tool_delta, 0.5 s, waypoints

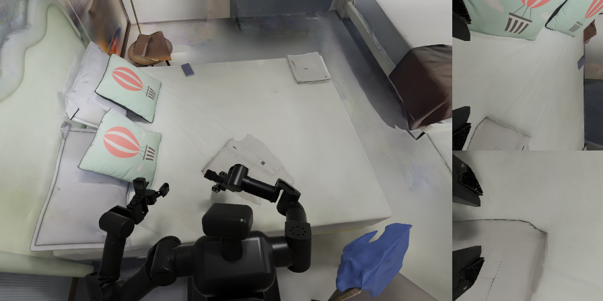R -79 1344 571, -32 84 43, 46 -26 85, 55. L -373 1120 475, 10 58 81, 99 -4 -9, 82. Camera 1394, -1 86 51, 100 2 0

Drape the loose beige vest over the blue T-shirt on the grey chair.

R503497505500498500501 L502492493502501500500
